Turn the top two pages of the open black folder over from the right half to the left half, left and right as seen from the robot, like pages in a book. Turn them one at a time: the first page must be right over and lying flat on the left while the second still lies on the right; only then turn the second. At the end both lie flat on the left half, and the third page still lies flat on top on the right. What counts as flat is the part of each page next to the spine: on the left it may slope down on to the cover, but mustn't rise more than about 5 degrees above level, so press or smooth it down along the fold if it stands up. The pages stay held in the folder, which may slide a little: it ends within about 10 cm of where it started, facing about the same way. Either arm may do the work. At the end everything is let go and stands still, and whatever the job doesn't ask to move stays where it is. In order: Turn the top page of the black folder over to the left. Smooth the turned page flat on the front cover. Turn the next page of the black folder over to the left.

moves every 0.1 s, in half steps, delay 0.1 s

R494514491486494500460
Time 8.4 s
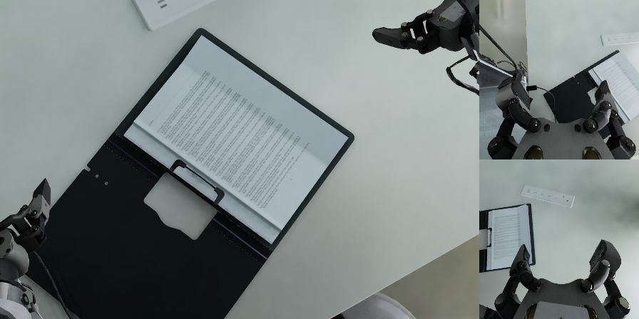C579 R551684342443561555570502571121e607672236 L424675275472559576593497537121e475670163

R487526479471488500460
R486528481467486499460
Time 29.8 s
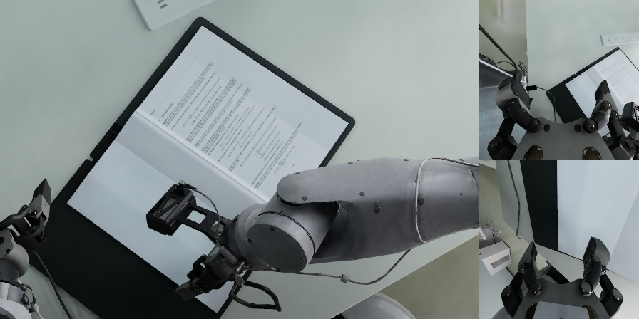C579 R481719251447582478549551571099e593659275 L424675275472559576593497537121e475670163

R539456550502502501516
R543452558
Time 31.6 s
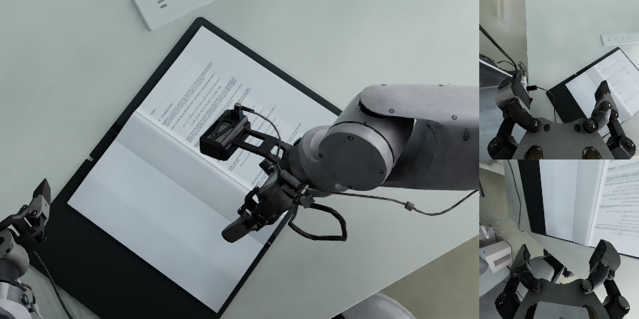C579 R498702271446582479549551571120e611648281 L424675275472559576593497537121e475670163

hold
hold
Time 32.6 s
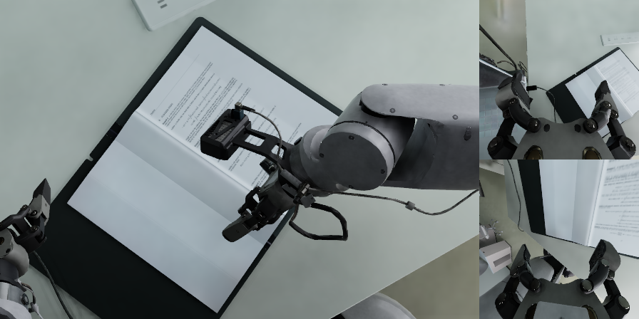C579 R498702272446582479549551571120e611648281 L424675275472559576593497537121e475670163

hold
hold
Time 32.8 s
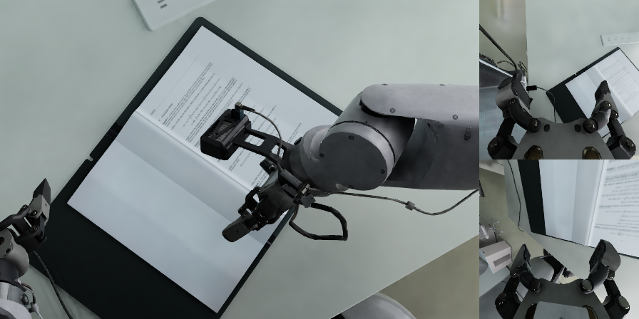C579 R498702272446582479549551571120e611648281 L424675275472559576593497537121e475670163

done
